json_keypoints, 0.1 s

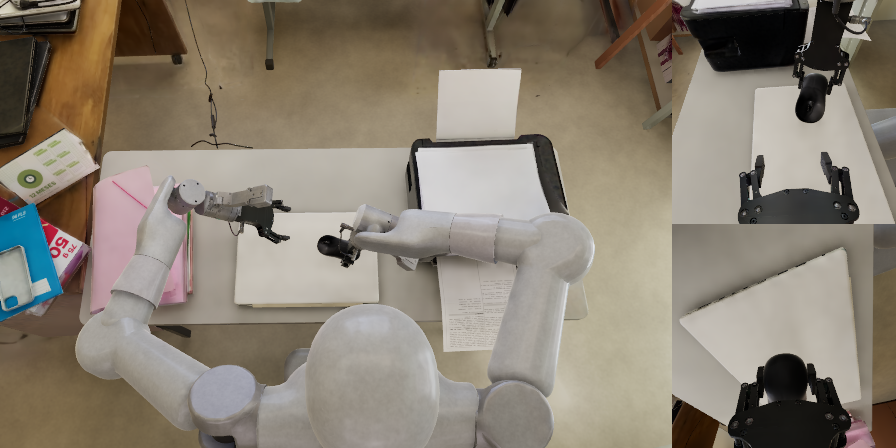R 384 22 127, 6 20 -98, -95 31 1, 50. L 442 185 174, 0 -79 -62, -100 -1 0, 69. Camera 28 41 1328, 34 1 -94, 1 -100 -1
{"right": {"points": [377.4, -1.9, 244.2, 417.4, 11.3, 126.5, 350.7, 32.8, 127.1]}, "left": {"points": [441.4, 279.1, 248.0, 397.2, 184.2, 174.2, 486.5, 185.0, 173.7]}}

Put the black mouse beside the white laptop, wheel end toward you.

{"right": {"points": [421.4, 35.4, 252.4, 437.2, 58.7, 134.9, 409.1, 61.1, 135.0]}, "left": {"points": [441.4, 279.2, 247.7, 396.5, 184.4, 174.0, 487.1, 185.1, 173.6]}}
